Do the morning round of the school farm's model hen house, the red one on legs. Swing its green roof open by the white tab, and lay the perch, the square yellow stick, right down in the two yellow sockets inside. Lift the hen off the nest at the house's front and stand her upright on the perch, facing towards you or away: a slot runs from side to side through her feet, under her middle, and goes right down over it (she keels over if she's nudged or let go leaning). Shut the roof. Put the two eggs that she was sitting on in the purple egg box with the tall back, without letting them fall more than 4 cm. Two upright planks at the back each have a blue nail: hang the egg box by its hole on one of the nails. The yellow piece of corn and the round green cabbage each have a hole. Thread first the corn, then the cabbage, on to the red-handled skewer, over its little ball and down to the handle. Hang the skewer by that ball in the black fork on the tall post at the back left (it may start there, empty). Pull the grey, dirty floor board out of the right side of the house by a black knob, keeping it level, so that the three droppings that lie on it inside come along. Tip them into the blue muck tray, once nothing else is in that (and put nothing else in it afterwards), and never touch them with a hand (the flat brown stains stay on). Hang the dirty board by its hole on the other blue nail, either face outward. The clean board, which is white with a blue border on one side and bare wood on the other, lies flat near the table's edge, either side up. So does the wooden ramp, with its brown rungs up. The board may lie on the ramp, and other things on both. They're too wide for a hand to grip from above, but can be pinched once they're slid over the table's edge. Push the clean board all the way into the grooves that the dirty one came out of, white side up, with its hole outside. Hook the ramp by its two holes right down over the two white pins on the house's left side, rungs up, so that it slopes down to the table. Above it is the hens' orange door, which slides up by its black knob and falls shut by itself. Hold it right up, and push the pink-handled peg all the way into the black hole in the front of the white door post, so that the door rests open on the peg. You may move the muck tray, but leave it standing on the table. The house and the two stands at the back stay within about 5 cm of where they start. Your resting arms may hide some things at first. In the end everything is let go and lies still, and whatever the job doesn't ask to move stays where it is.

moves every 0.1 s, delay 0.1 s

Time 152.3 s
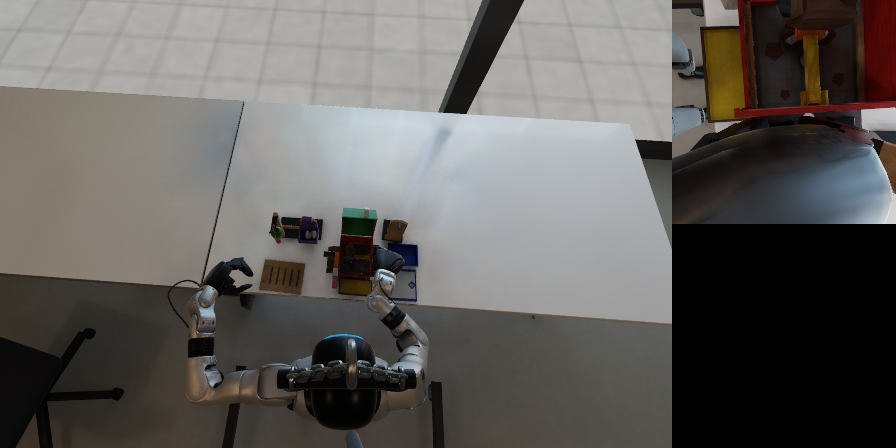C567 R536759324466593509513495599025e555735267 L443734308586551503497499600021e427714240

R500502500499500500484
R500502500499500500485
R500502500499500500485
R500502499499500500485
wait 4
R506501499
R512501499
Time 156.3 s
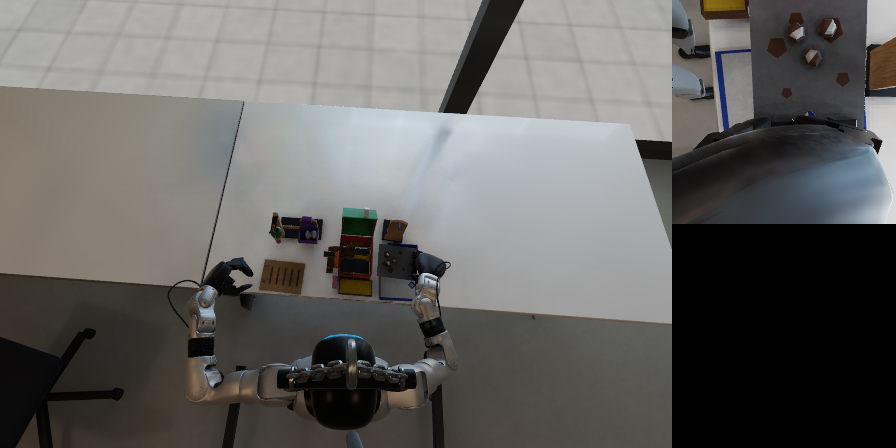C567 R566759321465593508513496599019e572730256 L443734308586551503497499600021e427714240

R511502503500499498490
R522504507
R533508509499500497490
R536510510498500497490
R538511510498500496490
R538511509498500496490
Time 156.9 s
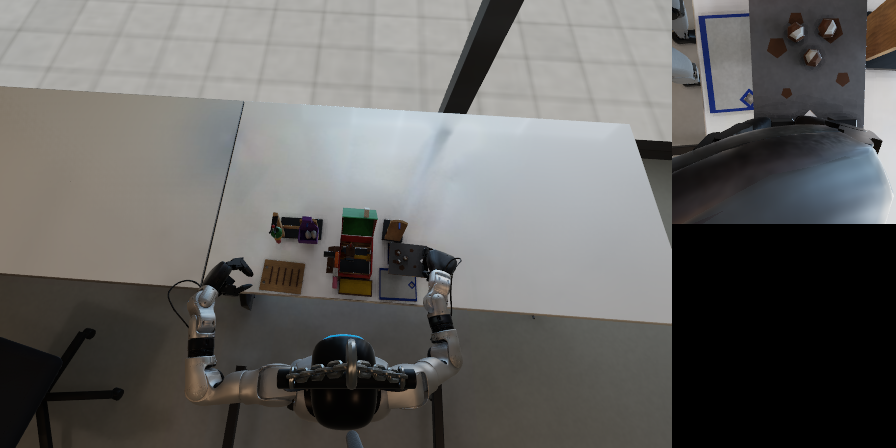C567 R576760324469595508512495599019e573728257 L443734308586551503497499600021e427714240

R538510509498500494490
R536509510497500491490
R526504511497500484490
R517499510496500477490
R506495506496500477490
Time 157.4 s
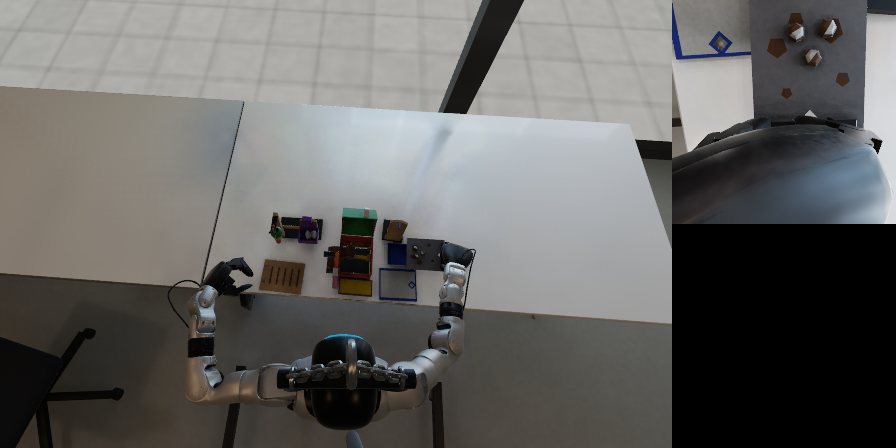C567 R591761330484598507511495599019e573723265 L443734308586551503497499600021e427714240

R501492504497501479490
R496490502498501482490
R492488502499500483490
R491488501499500484490
R491487501499500484490
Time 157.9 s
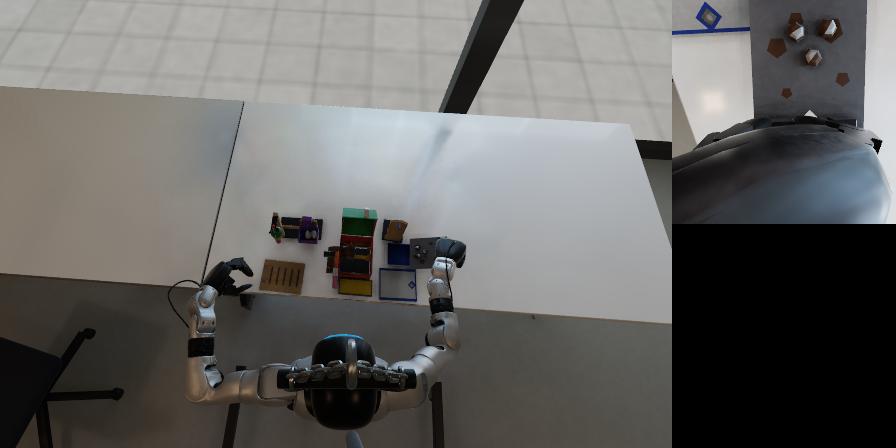C567 R591757332512599502509497600019e571723267 L443734308586551503497499600021e427714240

R492488501499500485490
R492489501499500486490
R495493501499500491490
R498497501500500495490
hold
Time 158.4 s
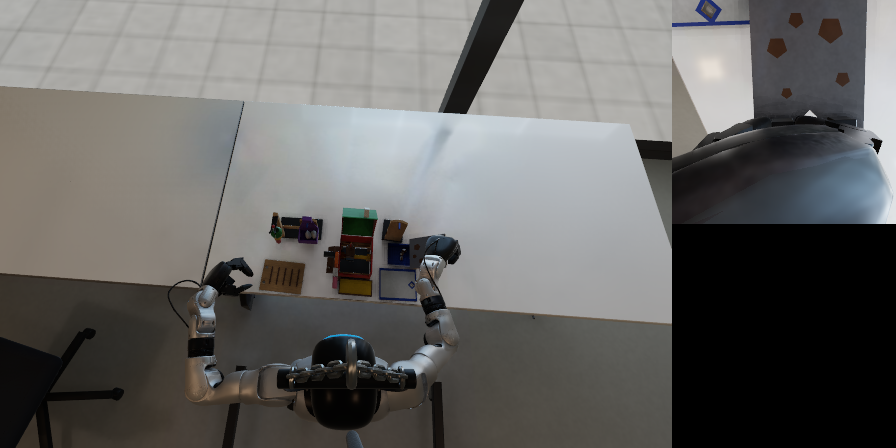C567 R587753332530595500507497600019e570723268 L443734308586551503498499600021e427714240

hold
hold
hold
hold
hold
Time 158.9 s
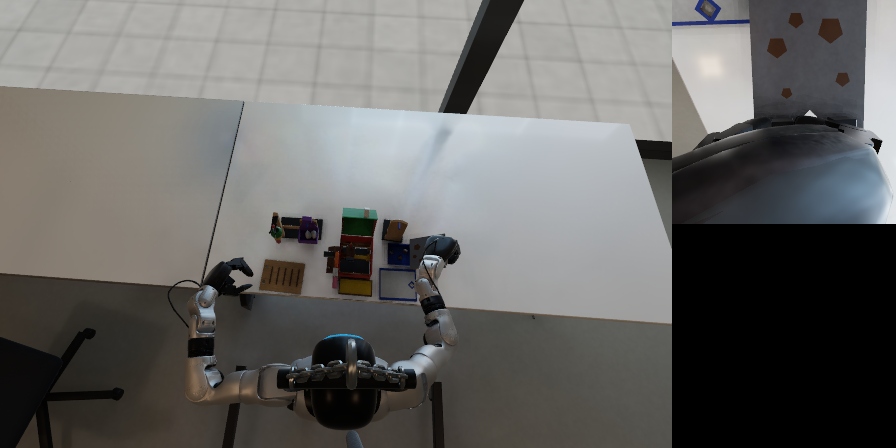C567 R587753332531595500507497600019e570723268 L443734308586551503498499600021e427714240

hold
hold
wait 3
R500489497502496496490
R501479494504491492490
R499463488508481484490
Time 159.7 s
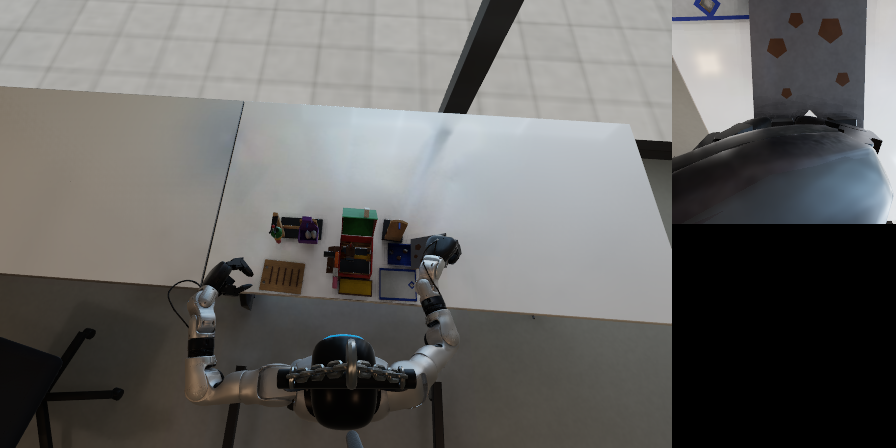C567 R588751332534594502505496600019e572721266 L443734308586551503498499600021e427714240

R497452484511474480490
R486454480515464477490
R476460478517458478490
R465474481518454479490
R459481486520452480490
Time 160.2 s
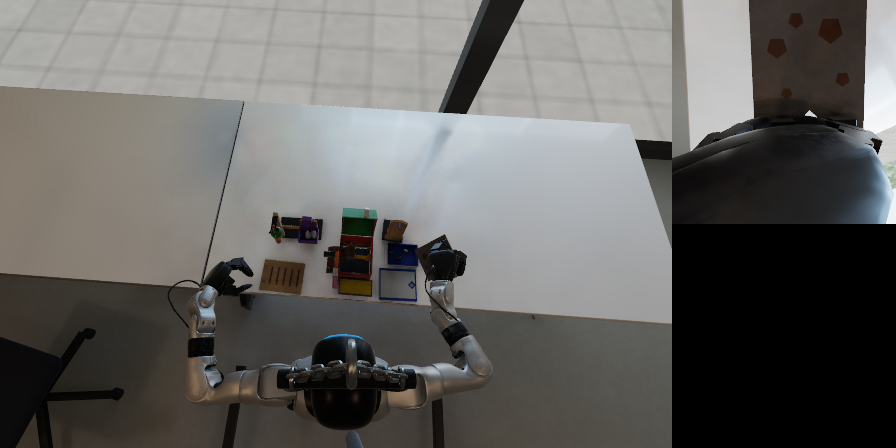C567 R587735323554576537458487590019e584713251 L443734307586551503498499600021e427714240

R453491499521454481490
R451499508521457480490
R455505522518465480490
R461512528513473480490
R471512529508482483490
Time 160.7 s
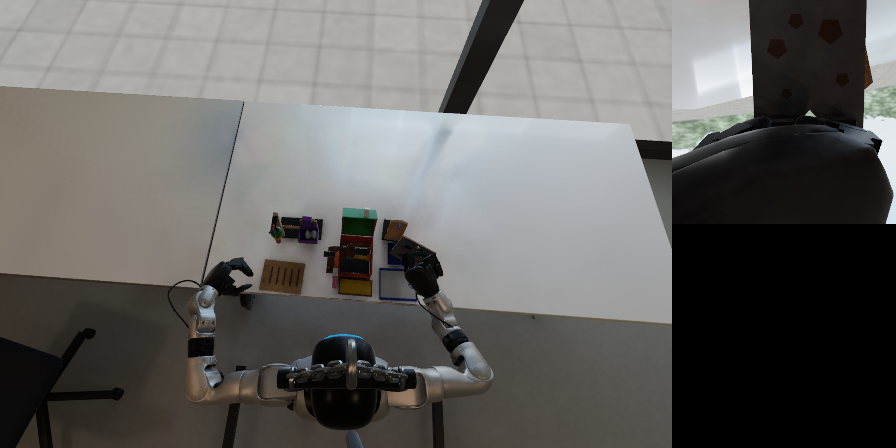C567 R565731327530542586409485539019e583715249 L443734307586551503498499600021e427714240

R480513526505489486490
R489511519502494490490
R494508515501496493490
R499506507500498497490
R502504503
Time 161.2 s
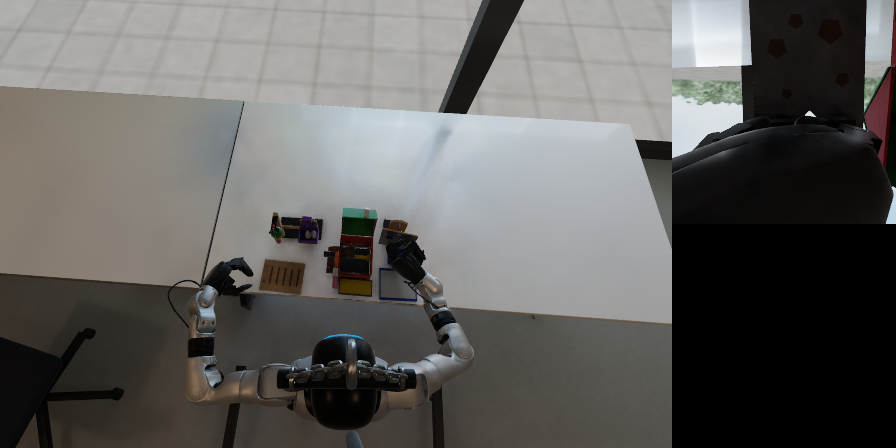C567 R555734338520530593402499521019e577721260 L443734307586551503498499600021e427714240

R503503500e501496502
R503501500e502495502
R503500500
R505501500499503502490
R504499500
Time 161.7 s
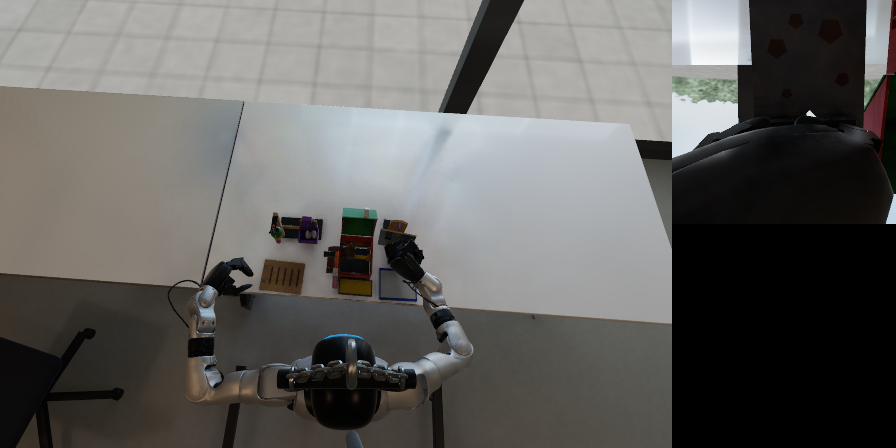C567 R555735338519530594402501519019e577720261 L443734307586551503498499600021e427714240

R503499500
hold
hold
hold
hold
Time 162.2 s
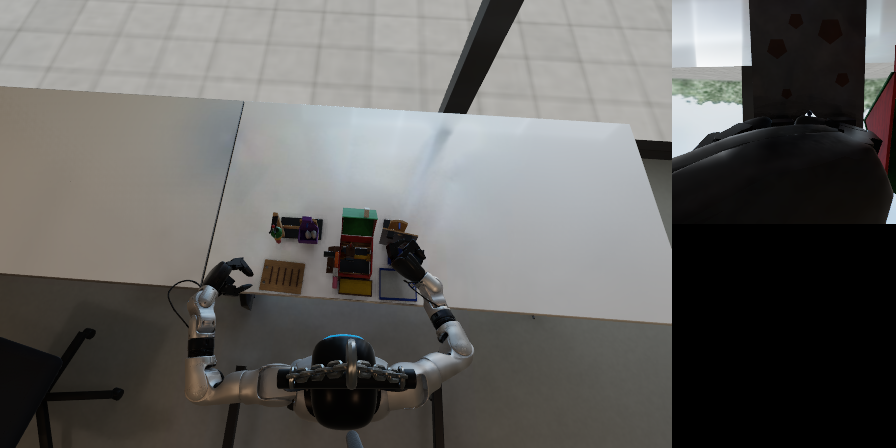C567 R556734338520530593402500521019e577720261 L443734307586551503498499600021e427714240

hold
hold
R500500505502500501490
R500500510503501502490
R502501514503502502490
R503502514
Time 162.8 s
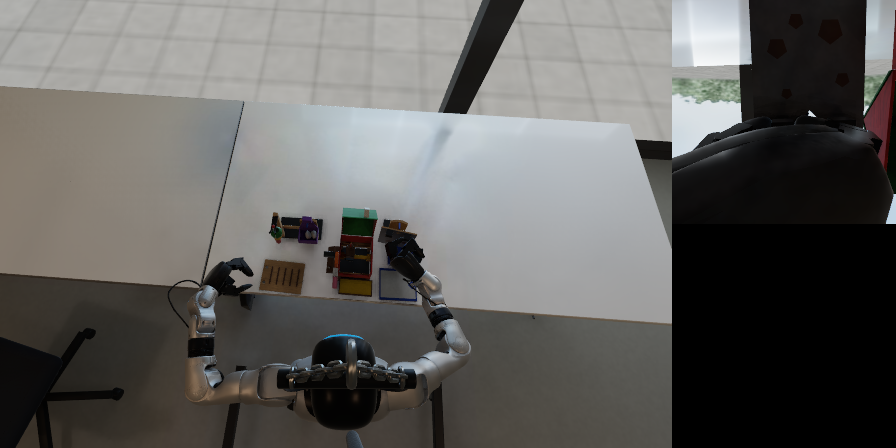C567 R555735339520529594402498521019e576721262 L443734307586551503498499600021e427714240

R504502510
R504502508
R502503508
R501503509e493497511
R502502507e496496509
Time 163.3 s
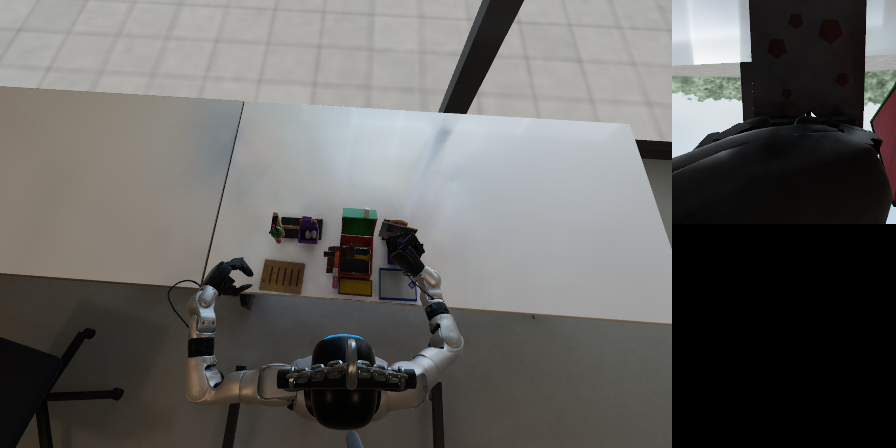C567 R556735344521527594403497522019e572723266 L443734307586551503498499600021e427714240

R501504505
R502506505
R502505504
R501503502
hold
